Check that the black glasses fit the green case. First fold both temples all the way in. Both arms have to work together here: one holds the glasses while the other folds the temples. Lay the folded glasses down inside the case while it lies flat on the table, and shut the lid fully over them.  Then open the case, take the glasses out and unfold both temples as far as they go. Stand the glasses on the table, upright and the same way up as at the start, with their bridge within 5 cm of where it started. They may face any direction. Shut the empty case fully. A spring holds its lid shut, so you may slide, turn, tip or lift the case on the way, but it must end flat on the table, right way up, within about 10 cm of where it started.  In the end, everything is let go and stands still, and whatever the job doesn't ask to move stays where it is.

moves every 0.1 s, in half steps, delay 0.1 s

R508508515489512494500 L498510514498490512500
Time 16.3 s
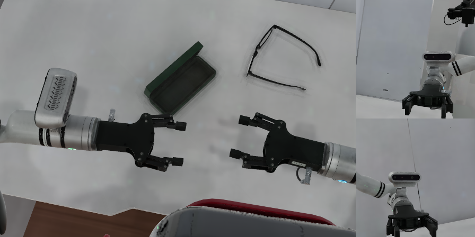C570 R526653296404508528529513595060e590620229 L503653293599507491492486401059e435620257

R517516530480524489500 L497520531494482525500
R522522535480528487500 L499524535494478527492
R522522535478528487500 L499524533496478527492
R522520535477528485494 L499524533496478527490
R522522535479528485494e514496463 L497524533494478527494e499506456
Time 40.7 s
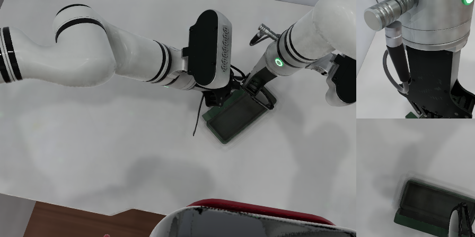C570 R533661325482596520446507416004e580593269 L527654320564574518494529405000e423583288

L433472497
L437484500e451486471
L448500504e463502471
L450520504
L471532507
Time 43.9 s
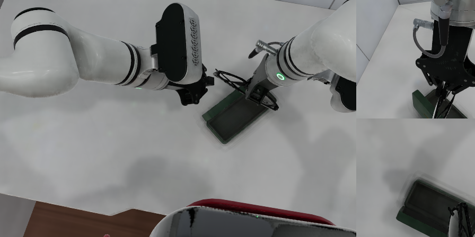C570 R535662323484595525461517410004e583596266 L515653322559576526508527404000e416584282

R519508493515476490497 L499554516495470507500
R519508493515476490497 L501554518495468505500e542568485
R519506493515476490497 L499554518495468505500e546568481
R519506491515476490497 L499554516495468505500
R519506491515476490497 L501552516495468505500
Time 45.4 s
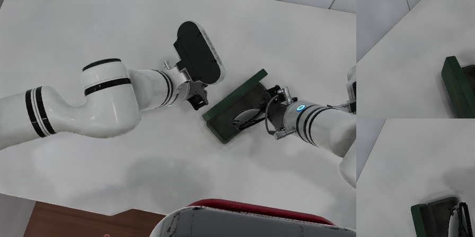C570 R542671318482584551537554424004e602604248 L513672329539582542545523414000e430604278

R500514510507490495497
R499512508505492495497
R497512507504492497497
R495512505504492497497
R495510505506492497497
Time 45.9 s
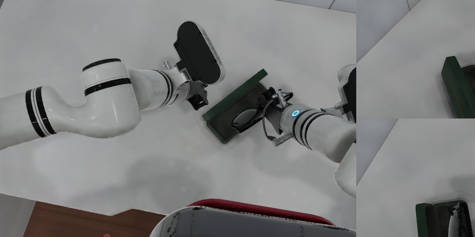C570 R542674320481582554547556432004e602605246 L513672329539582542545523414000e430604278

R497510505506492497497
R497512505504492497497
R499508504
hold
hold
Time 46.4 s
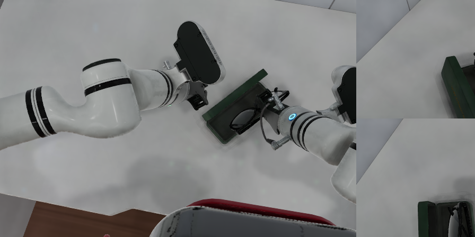C570 R541677321480581555552557436004e602605245 L513672329539582542545523414000e430604278

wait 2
R493522509509498505497
R488542516514498510497
R492538503508500509497
R489526508507500507497
R488526512507498507497
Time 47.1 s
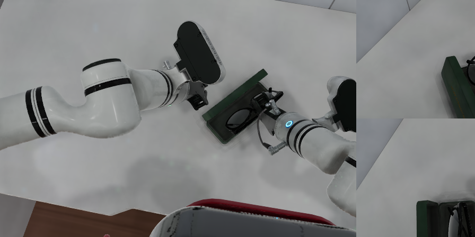C570 R540683323475575561549564441004e601610240 L513672329539582542545523414000e430604278

R489530508505498505497e477530471
R489522508e474528478
R486518504
R489512508
R495510509
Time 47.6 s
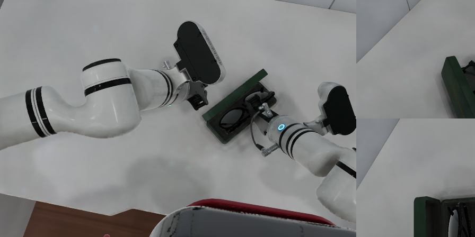C570 R537689325473573563548567443004e596615236 L513672329539582542545523414000e430604278

R495508507
R495510505e485512492
R495510505e482512491
R496508501
hold
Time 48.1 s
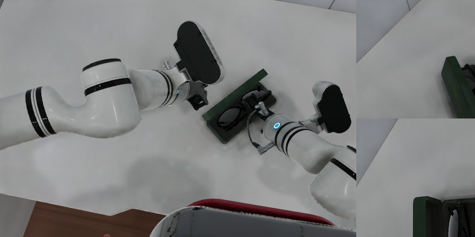C570 R536691327473573563548567444004e593616236 L513672329539582542545523414000e430604278

hold
hold
R498500502500502502514
R495498505500502500511
R500506498500500500507
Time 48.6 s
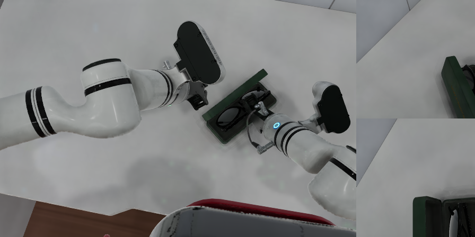C570 R536691327473572563548567443010e593617236 L513672329539582542545523414000e430604278

R507512493
R512518486
R516516487
R516508485
R518502485e502508471
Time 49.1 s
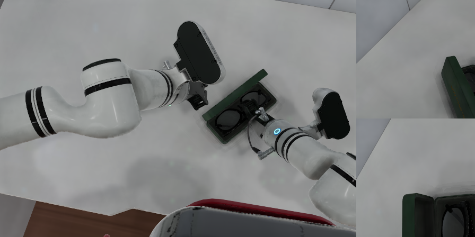C570 R537694325472572563547568444014e593617233 L513672329539582542545523414000e430604278

R523482478e512506464
R526468470
R533456466
R543454463
R529474477e515498467
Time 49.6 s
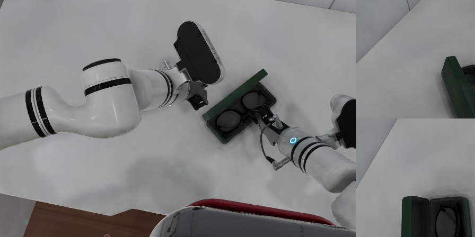C570 R542686318471572563547568444014e598617226 L513672329539582542545523414000e430604278

R515496494e497506482
R501504496
hold
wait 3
R515506520491506509500 L525512502
R533512541485510519500 L547524505
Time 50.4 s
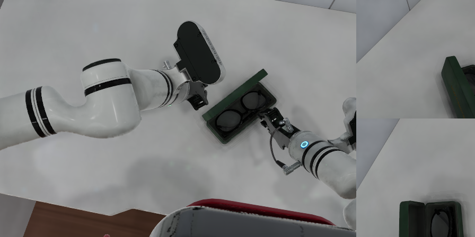C570 R545685317472573562546567442014e600616224 L513673330539582542545523414000e431604278

R548508557483512521495 L563528502
R545508556483512521495 L563528502
R546506558483512521495e515454567 L550524496
R546506558483514521500e498466561 L537518492
R540504558482516525493 L525512490
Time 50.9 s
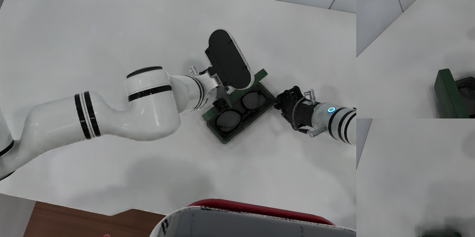C570 R555689329463577553528563428006e606606240 L525680331539582542545523414000e443608279

R537506555482516525495 L518508487
R513502530486510516500 L516508483
R491500506495502507500 L513512482
R490498500 L515516479
L515518479
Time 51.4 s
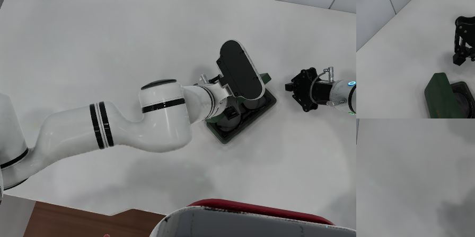C570 R561690337458577548515558420000e601603249 L530682328539582542545523414000e446610278

L518520475e515498504
L518522475e515494508
L518520483
L516522485
L512514488
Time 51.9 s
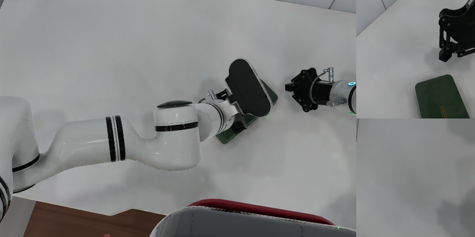C570 R561690337458577548515558420000e601603249 L534688322539582542545523414000e450610277

L505504495e505496505
L475496486502498510516e498488512
L451492471503498522516
L465494481503500516512
L467496485502498512518
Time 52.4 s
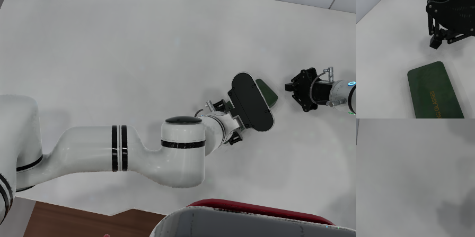C570 R561690337458577548515559420000e601603249 L530688317532585543544527414014e451610278

L460496480503496516516e503478522
L462496478501498516510e507472529
L479494495502502510500
L481496497501500506516
L478498489501498508516
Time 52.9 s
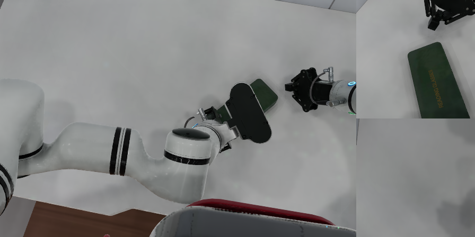C570 R561690337458577548515559420000e601603249 L522687313522587544542532415033e452607281

L480498489501498508510e509480519
L486498490501500506500e512476522
L489494496501502506500
L485498496
L487500494501498504500
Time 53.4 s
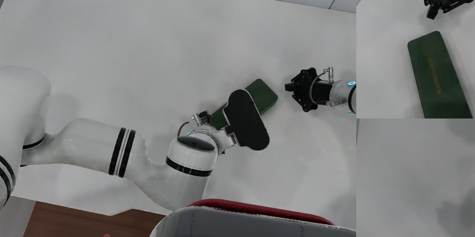C570 R561690337458577548515559420000e601603249 L519686310517588545541535416045e453604284

L485500494501498506500e510484513
L491498493e512482514
L496496501
L497500505
hold
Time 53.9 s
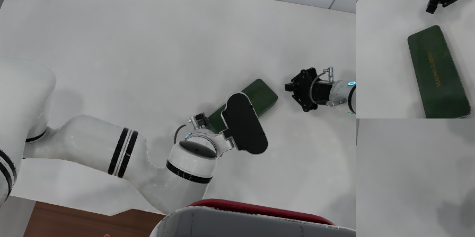C570 R561690337458577548515559420000e601603249 L516686309515588545541536416045e454602285

hold
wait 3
R496516501 L502514502
R492532503 L505528503
R484538501 L509532503
R480532499 L511530502
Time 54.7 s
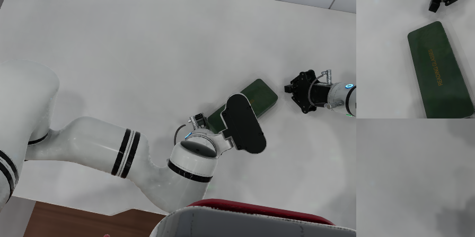C570 R561694338458577549515559421000e598605250 L516690310514588545541537416045e455602285

R479522493 L515520506
R478514489 L519510507
R484508488 L519502505e521490507
R488506490 L515498504e520486509
R491504493 L513496506
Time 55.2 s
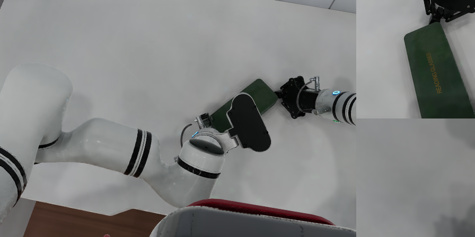C570 R557698336458576549514559420000e594607250 L520693312514588545541536416045e458603284

R493504493 L510496511
R489504492 L514494510
R486504488 L518494511
R481506485 L516494510
R477506481 L515492508
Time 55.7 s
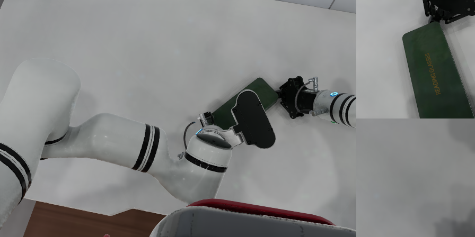C570 R557698337459576551513560421000e595608249 L520694313513589544540536416046e461601285

R474506480496496503500 L515492508
R470508478494496503500 L515492508
R470508478494494503500 L515492508
R472506478496492503500 L515492508
R472506478494494503500 L515492508
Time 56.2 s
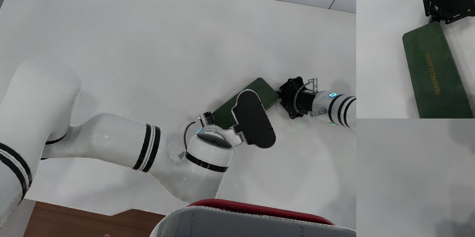C570 R557698337461576552513560421000e596608248 L520694313512589544540536416046e461601285

R472506478495494505500 L515492508
R472506478494492503500 L515492508
R472508478493496505500 L515492508
R472508478494494503500 L515492508
R472508478494494503500 L515492508
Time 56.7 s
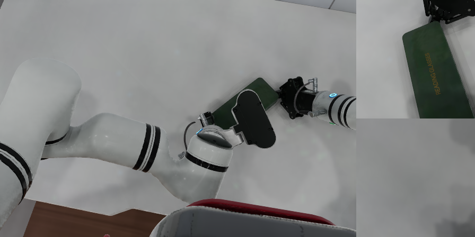C570 R557698337461576552513560421000e596608248 L520694313512589544540536416046e461601285

R470506478495494505500 L515492508
R470506478495494505500 L515492508
R470506478495494505500 L515492508
R470506478495494505500 L515492508
R471506480495494505500 L515492508
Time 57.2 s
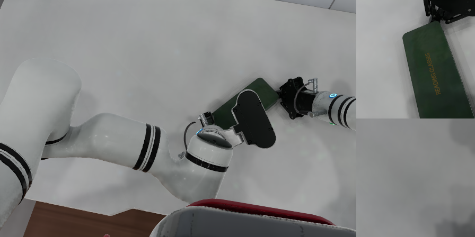C570 R557698337461576552513560421000e596608248 L520694313512589544540536416046e460601285

R471506480495494505500 L513490508494502491500
R472508478493494505500 L512490510488502486500
R472508478494494503500 L508488515485500482500
R472506478494494503500 L508490515485500480500
R472506478494494503500 L506490515485500480500
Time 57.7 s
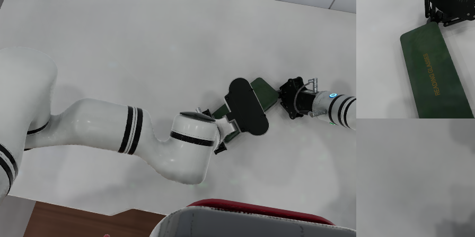C570 R557698337461576552513560421000e596608248 L520693313519592534542524412046e454599287

R472506478495494505500 L506490515485498480500
R473508480495494505500 L508490513485498480500
R472508478493494505500 L508490513485496480500
R472508478494494503500 L510490511485494480500
R472508478494494503500 L511490508485492480500
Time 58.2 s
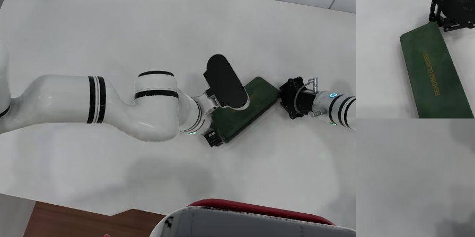C570 R557698337460576552513560421000e596608248 L520692313532593520544504410046e444595289

R472508478494494503500 L511490506483492480500
R472508478494494503500 L513490504483490480500
R472508478494492503500 L515490504482490479500e478512487
R472506478495492505500 L514490502482492479500
R472506476493494505500 L516490499482488479500
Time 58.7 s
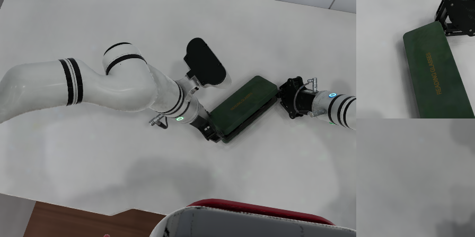C570 R557698337461576552514561422000e596608248 L519691314543590508547485413047e438595288

R472508476493496505500 L518490497484488478500
R472508476494494503500 L516492497484490476500
R470508476494494503500 L516492497484490476500
R470506478494492503500 L517492495484488476500
R470506478495492505500 L517492495484488476500
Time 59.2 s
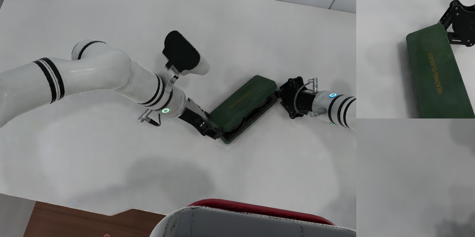C570 R557698337461576552513561421000e596608248 L519690314557582500548466419048e434600284

R470506476493494505500 L517492493484488476500
R474506480495496505500 L500500500500500500500
R475506482496494503500 L500500500500500500500
R475506482494494503500 L510506511507506505500
R477506483494494503500 L521504519506504501500
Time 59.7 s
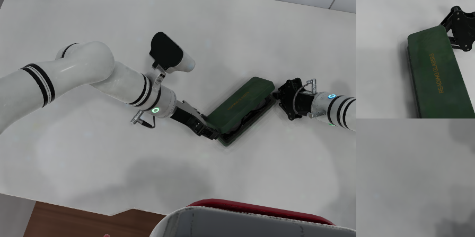C570 R556698336460576551513560421000e596608248 L518690313562578496547459422047e432603281

R477506483496496503500 L532504523
R482506487 L542510534
R489502492 L549510539505496495500
R495500497 L562512549507494495500
L577520567511492494500
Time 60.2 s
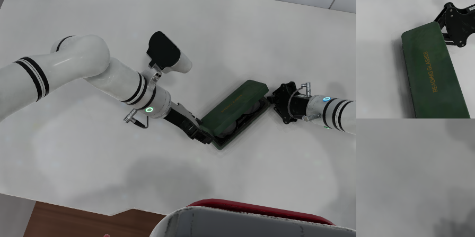C570 R553699333458577548514558420000e595608248 L513688310560580491544458421046e432601282

R505500503 L595522574513492492500
R507500505 L574498517503498491500e556508507
L545508501e541510502
R503498504 L543496493499502494500
L544504499e530510499
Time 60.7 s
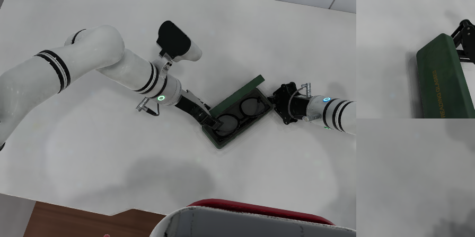C570 R553699334458577549514558420000e595608248 L519691320561579497547461421047e440602284

L549498492501502494500e526510498
L537498490
L553504491501502494500e534512497
L544496485499502494500
R489496498 L518498489
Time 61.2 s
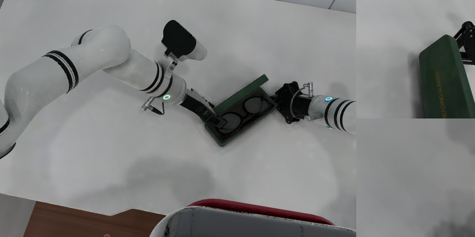C570 R555699334459577549514559420000e596608248 L522692320561579498547461421048e442602284

R489498496 L519498491
R487498496 L517498491
R487498496 L517498491
R498492500499502504500 L510496486499500496510
R507486505497506505500 L503492481499500496510
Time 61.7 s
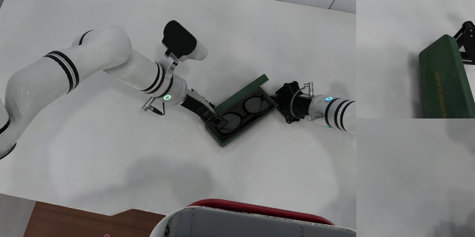C570 R555699334459577549514559420000e596608247 L522692320561579498547461421050e441603284

R517472493499506504500 L488488474500502498507
R534462482 L470488478
R542464473503500493514 L462484478
R536464470506498489506 L461478474
R503474465516492483505 L462466476497498496500
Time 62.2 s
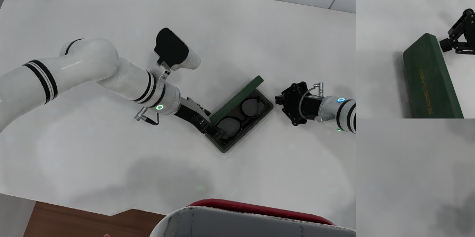C570 R556691329458576549510558419005e605605242 L519687313563578497546460421058e432602281

R482484462521490478500 L460456480495496495500
R463488461523486478505 L468442491490492487500
R465492469523486478505 L478438500489492482500
R465498471516490483500 L480446503489490483500
R481500483509496491500 L488470498492494491500
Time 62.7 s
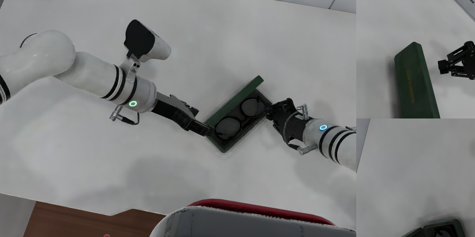C570 R548687320464573558527567431009e607609231 L512673310571570495545450426058e420598276

R486498488509496492505 L489476498495496493500
R486498486509496491505 L493472497492496491500
R483498484507496493500 L492474499493496493500
R488498488507496495500 L492478499495498495500
R492500491505498495500e475520470 L494482499497498494500
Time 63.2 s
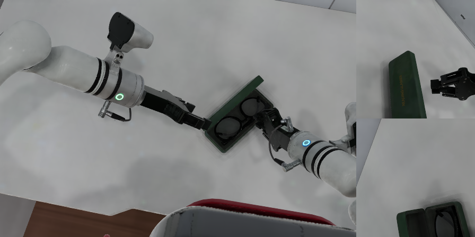C570 R542686316467571562534570437014e602615223 L510666310576564494543443431058e416598274

R493500493505498495500e471520472 L496486499497498494500e496508488
R491500493 L495488497497498496500
R495502495503500495500 L497490496497498496500
R495500495505498495500 L495490497497498496500
R493500493503498495500 L494488501497498496500
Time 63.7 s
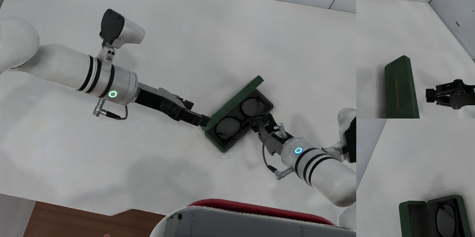C570 R540685314468570564538571441014e597619218 L509662310579561495542439433058e415598272

L496494499
Re490506489
R506502501e492504491
R504502501
R504502501
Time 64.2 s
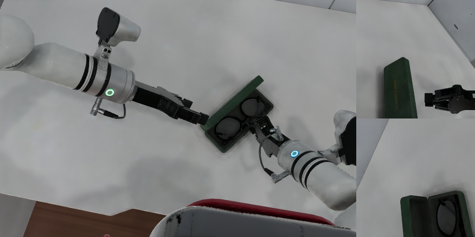C570 R539685313468570564539571442014e595620216 L509661310580560495542438433058e414598272

R506502501
R504502499
R504502499
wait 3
R500514510504492499500
R499528518506484499500
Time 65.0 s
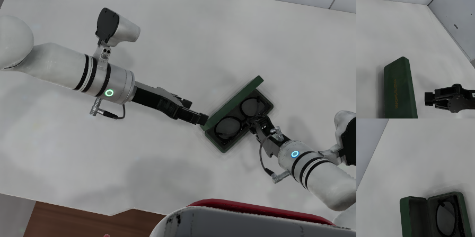C570 R539686314468570564540571443014e595620217 L509661310580560495542438433058e414598272

R502520512504488497500
R498512514504494499500e498500512
R492516513502494500500e490504514
R491512509
R488506512
